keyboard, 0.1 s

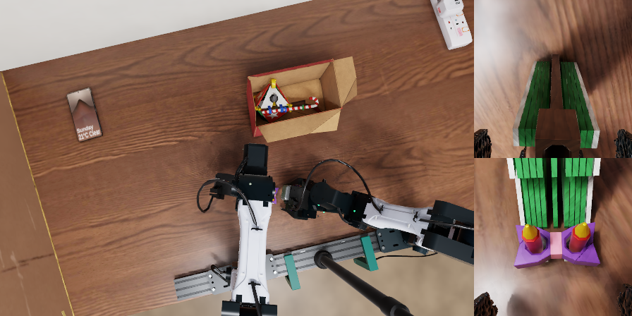R 148 1016 11, -72 69 9, 14 1 99, 70. L 36 921 29, 0 100 2, 13 -2 99, 69. Camera 1043, 0 99 13, 100 0 0

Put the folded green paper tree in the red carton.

R> d7 r13 s1 x14 L> a3 r8 e1
